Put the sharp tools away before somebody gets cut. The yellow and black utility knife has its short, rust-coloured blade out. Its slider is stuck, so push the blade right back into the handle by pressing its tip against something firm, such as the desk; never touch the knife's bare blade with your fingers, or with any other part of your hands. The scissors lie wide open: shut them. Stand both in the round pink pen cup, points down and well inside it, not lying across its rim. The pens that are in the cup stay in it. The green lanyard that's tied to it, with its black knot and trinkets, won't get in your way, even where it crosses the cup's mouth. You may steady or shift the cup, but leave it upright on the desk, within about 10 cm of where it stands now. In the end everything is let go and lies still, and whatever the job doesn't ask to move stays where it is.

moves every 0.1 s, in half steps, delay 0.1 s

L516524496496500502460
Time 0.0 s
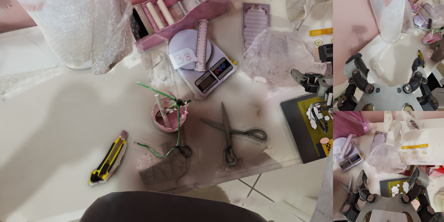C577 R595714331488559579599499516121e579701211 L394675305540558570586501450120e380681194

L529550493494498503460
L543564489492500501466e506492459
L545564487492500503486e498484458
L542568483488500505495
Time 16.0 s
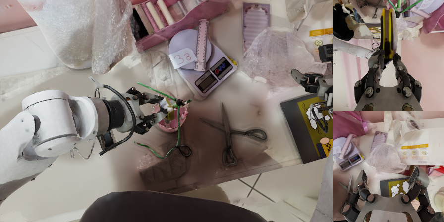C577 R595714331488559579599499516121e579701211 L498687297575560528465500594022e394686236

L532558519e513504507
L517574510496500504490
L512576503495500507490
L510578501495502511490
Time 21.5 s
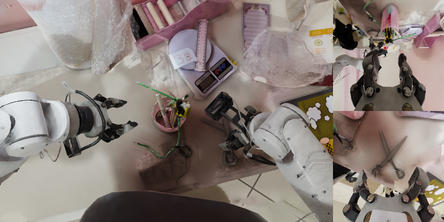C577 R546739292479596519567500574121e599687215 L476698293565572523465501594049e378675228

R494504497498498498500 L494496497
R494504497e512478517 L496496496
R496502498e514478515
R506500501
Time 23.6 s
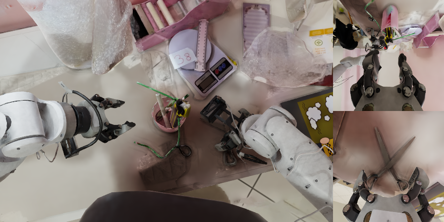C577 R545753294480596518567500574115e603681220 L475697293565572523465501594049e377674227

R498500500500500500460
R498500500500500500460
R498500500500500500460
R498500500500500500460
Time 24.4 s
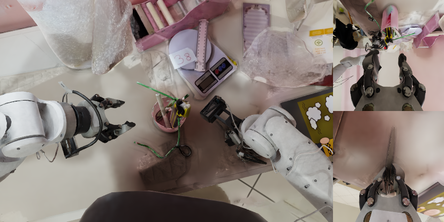C577 R545753294480596518567500574012e602681220 L475697293565572523465501594049e377674227

R500500500500500500489
R500500500500500500489
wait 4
R496478498500500504490
R494456497503500506490
R490446499514498517490
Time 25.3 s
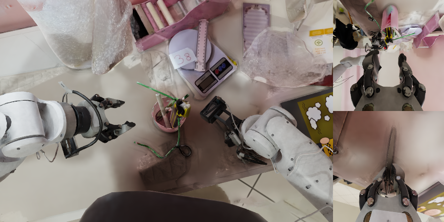C577 R544751293479596518567501574012e604680219 L475697293565572523465501594049e377674227

R484448500521496528490
R483452492521498532490
R477452488521498532490
R470452483521496532490
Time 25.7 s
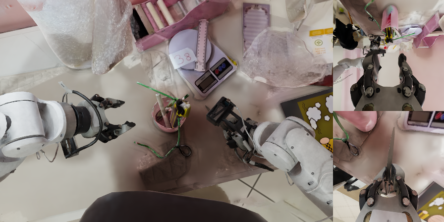C577 R540740293460587530565504576012e610676211 L475697293565572523465501594049e377674227

R468452481521498532490
R462452480522498534490
R457452476521496532490
R451450473521496532490
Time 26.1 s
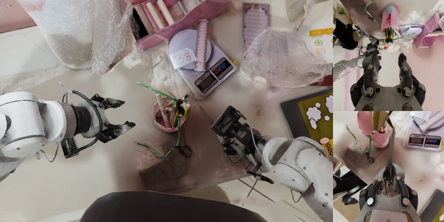C577 R532730289440568542562506578012e615671201 L475697293565572523465501594049e377674227

R447448473521496532490
R451456473517498528490
R455462477515498525490
R474478487509498513490
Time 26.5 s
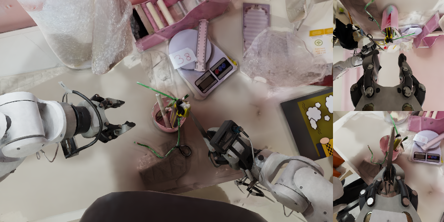C577 R522720285427547549559508580012e617668196 L475697293565572523465501594049e377674227

R491494495
hold
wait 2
R498498500476514517490
R498498500449530534490
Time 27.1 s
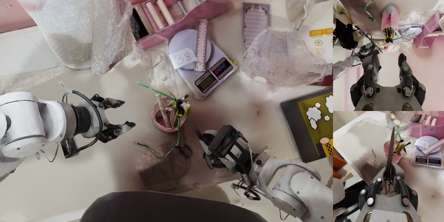C577 R520719283425543550560513579012e617669195 L475697293565572523465501594049e377674227

R500498500434538545490
R500498500427542550490
R502500502423544550490
R500500502423544552490
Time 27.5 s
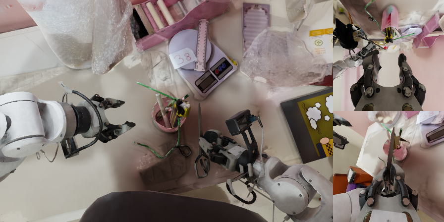C577 R520719283425543550564565540012e616670193 L475697293565572523465501594049e377674227

R500500502423546552490
R500500502423546550490
R498498502425544552490e477534474
R498496500425544552490e471540469
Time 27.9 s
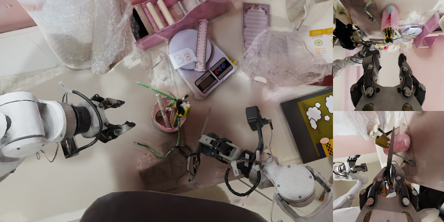C577 R520719283425544550536590474012e613674191 L475697293565572523465501594049e377674227

R500498502423546552490
R500496504423546552490
R500496502433542547490
R502498502442536540490
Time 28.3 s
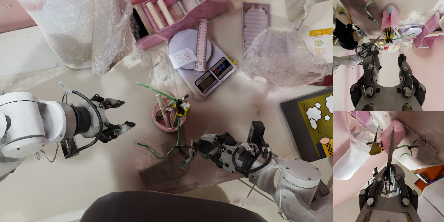C577 R519719283425544550487564424012e607682185 L475697293565572523465501594049e377674227

R488486501467528528490
R474472503492522515490
R454454503498524516490
R447448508496530519490
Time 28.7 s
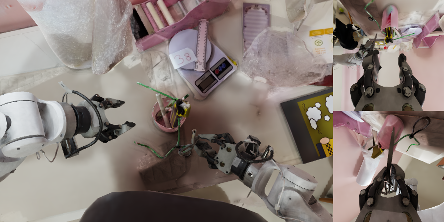C577 R516716283428542556461543418012e600688180 L475697293565572523465501594049e377674227

R439444513496530521490
R438444519498530520490
R440448524498530520490e407554496
R443450528498530520490e402550502
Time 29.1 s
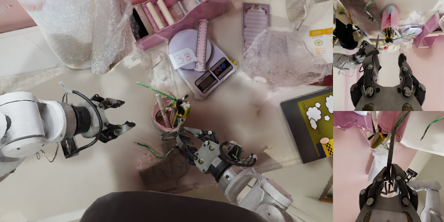C577 R506706287439535571439535429012e587697177 L475697293565572523465501594049e377674227

R449460532498532520490
R451466529498530520490
R453490529498520516490
R455508531497512510490
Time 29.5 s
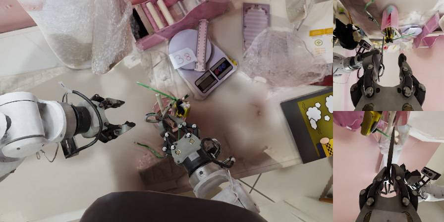C577 R496700293451529582421525444012e569704177 L475697293565572523465501594049e377674227

R476538521498506504490
R489554507
R500564500
R502554500
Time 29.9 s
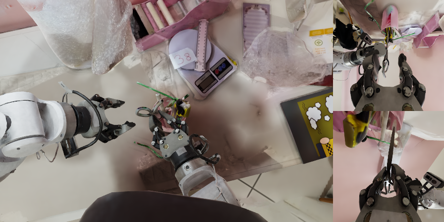C577 R492707297453528584418522447012e564706179 L475697293565572523465501594049e377674227

R502544500
R502524500
R502520500
R502518502
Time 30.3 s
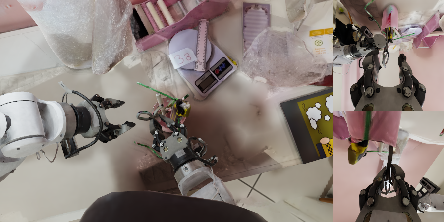C577 R492714296453529584418522447012e564706178 L475697293565572523465501594049e377674227

R502524502
R502518502
R502518500
R502516500
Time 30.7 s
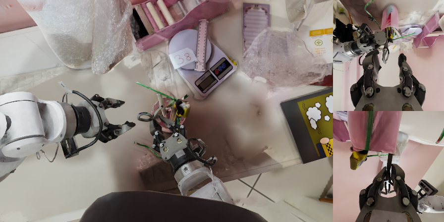C577 R492718297453528584418522447012e565705177 L475697293565572523465501594049e377674227

R502518500
R502514502
R502508502
Re491500495
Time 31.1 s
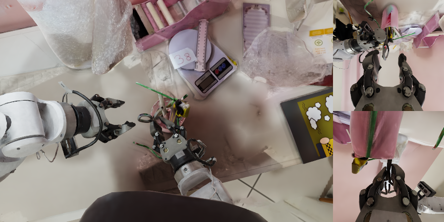C577 R492720297454529584418522447012e564705177 L475697293565572523465501594049e377674227

Re491500495
hold
hold
hold
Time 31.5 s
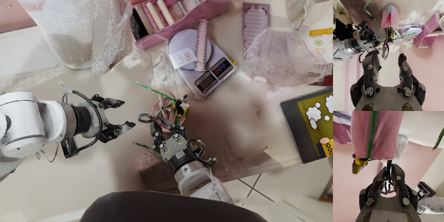C577 R492721297454529584418522447012e564705177 L475697293565572523465501594049e377674227

R500504502
R500508502
R502512502
R502512502
R502514502
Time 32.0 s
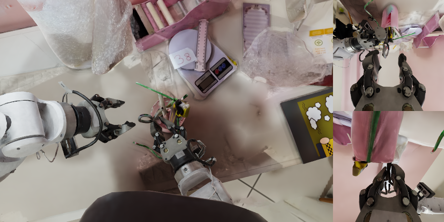C577 R492722297453529584418522447012e564705177 L475697293565572523465501594049e377674227

R502514502
R502510502
R500500500500500500490
hold
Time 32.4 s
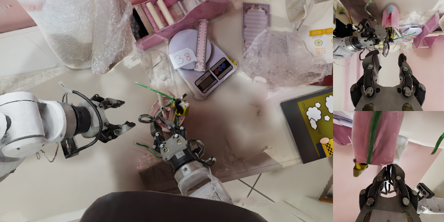C577 R492723297453527584418522447012e564705177 L475697293565572523465501594049e377674227

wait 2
R500500500500500500524
R500500500500500500525
R500500500500500500520
hold
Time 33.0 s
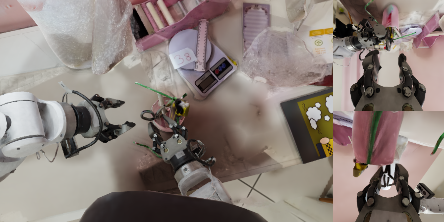C577 R492723297453528584418522447033e564705177 L475697293565572523465501594049e377674227

hold
hold
hold
R514488476
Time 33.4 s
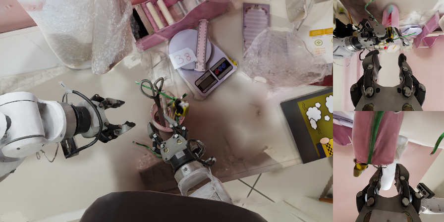C577 R492723297453528584418522447035e564705176 L475697293565572523465501594049e377674227

R527476453
R522486461
R527472453
R539452433
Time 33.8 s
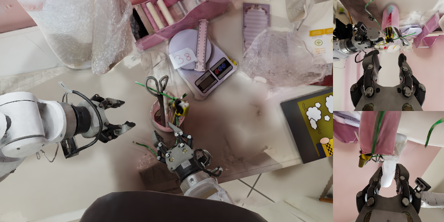C577 R496719290453527584418522447035e569702170 L475697293565572523465501594049e377674227

R544438421
R542436421
R523462453
R506490483e502486482
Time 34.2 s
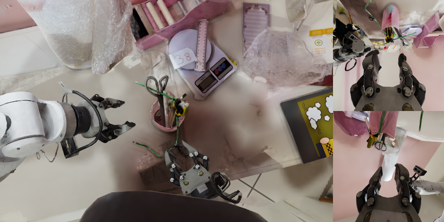C577 R503707276453527584418522447035e578694158 L475697293565572523465501594049e377674227

hold
hold
hold
hold
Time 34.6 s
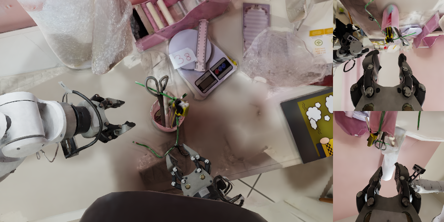C577 R504707275453528584418522447035e578692156 L475697293565572523465501594049e377674227

hold
hold
hold
hold
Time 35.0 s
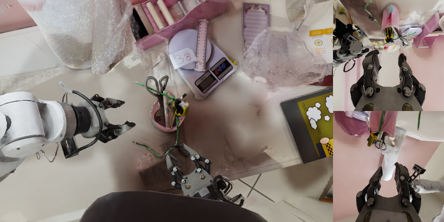C577 R504707275453528584418522447035e578692156 L475697293565572523465501594049e377674227

hold
hold
hold
hold
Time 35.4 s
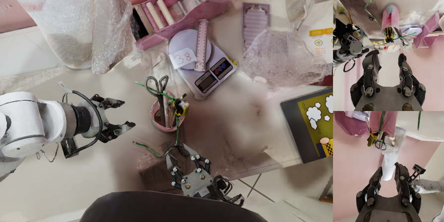C577 R504707275453528584418522447035e578692156 L475697293565572523465501594049e377674227

hold
hold
hold
hold
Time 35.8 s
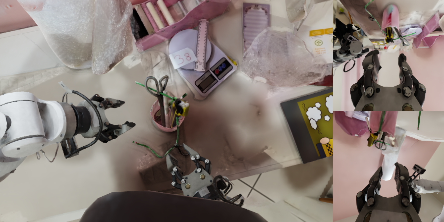C577 R504707275453528584418522447035e578692156 L475697293565572523465501594049e377674227

done
